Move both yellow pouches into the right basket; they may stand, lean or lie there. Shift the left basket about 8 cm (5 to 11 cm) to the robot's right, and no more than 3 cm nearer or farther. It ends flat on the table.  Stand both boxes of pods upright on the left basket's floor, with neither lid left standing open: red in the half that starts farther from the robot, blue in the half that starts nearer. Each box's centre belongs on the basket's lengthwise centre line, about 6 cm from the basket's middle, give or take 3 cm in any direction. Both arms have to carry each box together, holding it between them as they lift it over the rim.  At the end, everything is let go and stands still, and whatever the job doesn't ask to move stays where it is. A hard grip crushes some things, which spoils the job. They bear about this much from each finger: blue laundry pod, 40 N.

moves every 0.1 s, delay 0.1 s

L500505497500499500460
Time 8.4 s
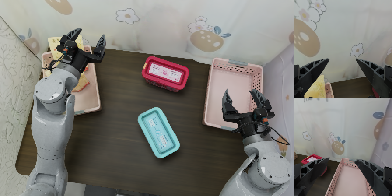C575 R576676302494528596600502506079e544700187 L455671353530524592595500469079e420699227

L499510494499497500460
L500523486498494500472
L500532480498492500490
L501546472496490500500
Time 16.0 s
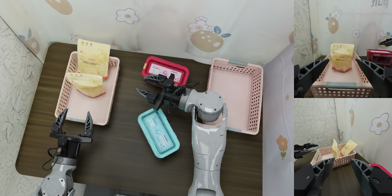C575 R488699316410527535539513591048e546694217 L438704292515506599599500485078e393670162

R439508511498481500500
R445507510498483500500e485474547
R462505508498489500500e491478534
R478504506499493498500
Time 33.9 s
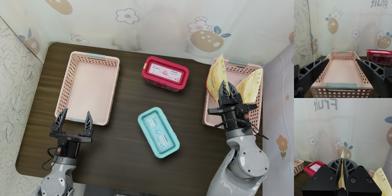C575 R573678307498514599600502502003e538700182 L438704292515505599599500485078e393670162

R533542491497510501498
R518553495496505501498
R507553497495503501498
R503546498496502501498
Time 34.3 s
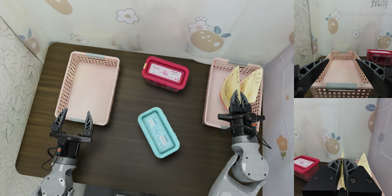C575 R581697305506518598600502494003e535700179 L438704292515505599599500485078e393670162

R500531500
R500522500
R499515500
R499514500
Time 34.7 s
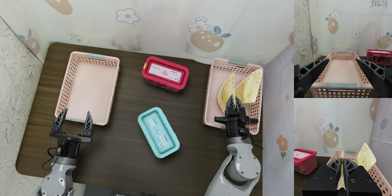C575 R581705305506519598600502493003e533700178 L438704292515505599599500485078e393670162

R499508500
R499504500
R499503500
R499503500
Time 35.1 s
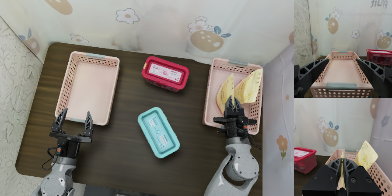C575 R581706305506519598600502493003e533700177 L438704292515505599599500485078e393670162

R499503500
R500503500
R500503500
R500502500
R500501500500500500524
R500500500500500500524
R500494497500500500516
R500488493
R501475484 L505500504499501499500
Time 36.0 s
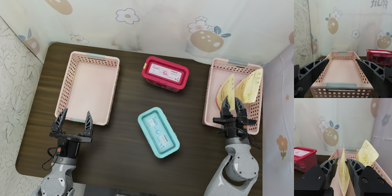C575 R581704303506520598600503494026e533700175 L438704293515506599599500485078e393671163

R501467476 L511500508
R489470480500496498474 L524497517498505498500
R477480487498492498474 L533498523496507496500
R460492499496487498488 L544494531495508495500
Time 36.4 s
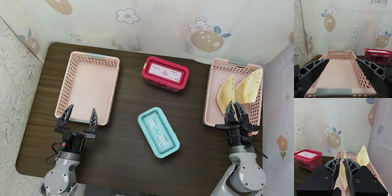C575 R576696297500522598600502499000e534699171 L446705298521510597598497479078e395677169

R447501508495482498500 L551494536494509495500
R447512518494480498500 L554493539495510494500
R454517524494481497500 L553495539495510494500
R464523531495482497500 L552498539494509495500
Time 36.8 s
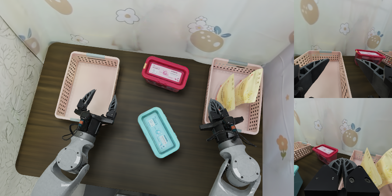C575 R555701303475531592597501526000e542698174 L467704313536518592593488466078e401691186

R473527535496484497500 L553500539493509496500
R481527535497486497500 L554503538493509496500
R484524533497487498500 L553504538493509496500
R490515524498492499500 L547505533493508497500
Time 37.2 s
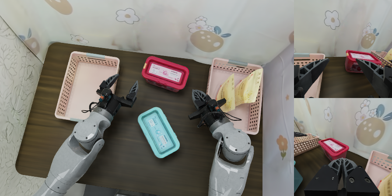C575 R545714315457538582589501546000e551698186 L489707328548527583587479456078e413699206

R494507516499495499500 L541504530495507498500
R498501508 L529503520497505498500
R501497504 L519502512497503499500
R501496501 L510501505
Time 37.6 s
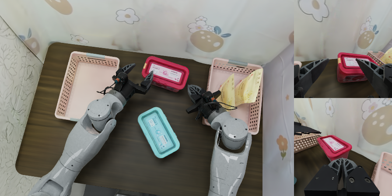C575 R544717319454540579587501550000e554697193 L500709337554531578584475451078e421701219

R500497501 L506498501
R500497501 L504500499
R501497501 L504500499
R501497501 L504499499
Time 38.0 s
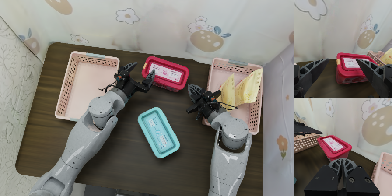C575 R544716319454539580587501550000e554697193 L501709337555531578584475451078e422701220

L503499499
L502499499
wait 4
R498502503 L503502500
R496505507 L505503500
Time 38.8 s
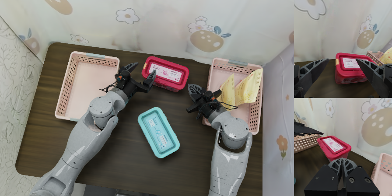C575 R544716320454539580587500550000e554697194 L502709337555531577583474451078e423701220

R492509511 L509506501
R490510513 L511508502
R492507512 L510508501
R494505511 L507506501
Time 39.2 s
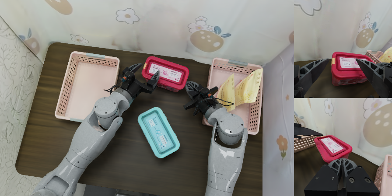C575 R541719325454539580587501550000e553697197 L506712337556531577583474451078e425701221

R494503507 L506503500
R491502504 L506501499
R490502503 L508500497
R487501502 L510500496
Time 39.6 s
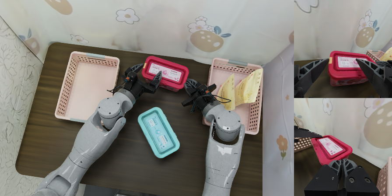C575 R541719327456539581588500548000e552697199 L507712337554531578584475453079e426701221

R488498501 L510497495
R488494500 L510494494
R488490500 L510489494
R489486500501497501500 L510486495
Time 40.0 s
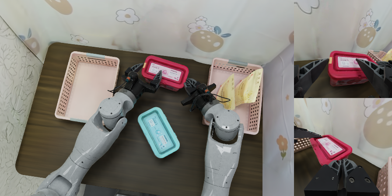C575 R540718327456541580588500548000e552697199 L507710338553532579585476453079e427701221

R489489500501497501500 L510489495500502498500
R489494500501497501500 L510494494500502498500
R489497499 L510498494500503498500
R489497499 L510499494500503498500
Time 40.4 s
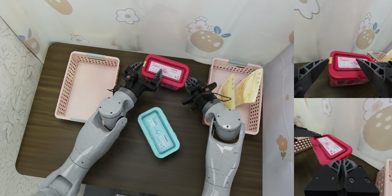C575 R540716327456540580588499548000e552697200 L507708338552531579585476453079e428701222

R489497499 L509500494499503498500
R489497500 L509500493499503499500
R489497500 L509500493499503499500
R489497499 L509500494499503498500
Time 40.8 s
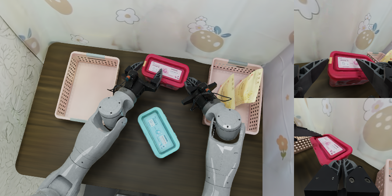C575 R541716327456540580588499548000e552697200 L507708338553531579585475453079e427701222

R489497499 L509500494
R487492500501498502500 L507495494500502498500
R485487500502497502500 L505490494501502498500
R480475500503496503500 L501478494503501496500
R476465500503496504500 L496469494504501496500
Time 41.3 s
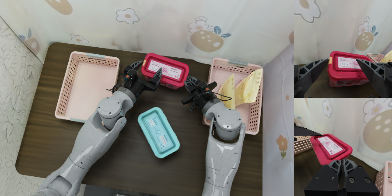C575 R539713327456540580587500548000e552697200 L506703338552528581585475453079e427701221

R468452502506495504500 L487459494506500495500
R462445503507494505500 L481454494508500494500
R448456503505492504500 L468464495505497495500
R438467504503490503500 L458475496502495497500
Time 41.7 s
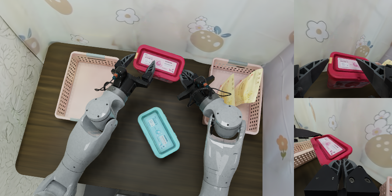C575 R529695329451533581586500552000e550697203 L495686338550516585585473455079e423701217

R430482503502488502500 L451490497501494499500
R429490503502488501500 L449498497500494500500
R428496503501489501500 L448504497499495500500
R429496503500489502500 L449502497500495500500
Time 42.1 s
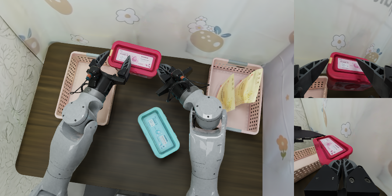C575 R506692332442532575579499561000e544697210 L472683339539515591590473466079e417701211

R428496502500489502500 L449503498500494500500
R429496502500489502500 L450502498499495499500
R428497501500489502500 L450502498499495499500
R429496501501489501500 L450501499500495500500
